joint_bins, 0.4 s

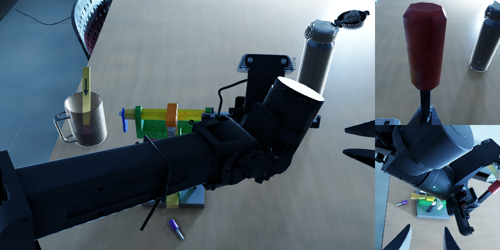R joints -21 90 79 -81 -77 -117, 312 -238 260, 31 92 -24, 90 -21 37, 27. L joints -57 137 126 -14 -51 -19, 458 -131 202, 95 -3 -30, -3 -100 -1, 6. Camera -58 -41 600, 75 3 -65, 5 -100 0

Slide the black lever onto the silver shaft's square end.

128 128 128 129 128 128 84 130 127 124 133 128 130 0
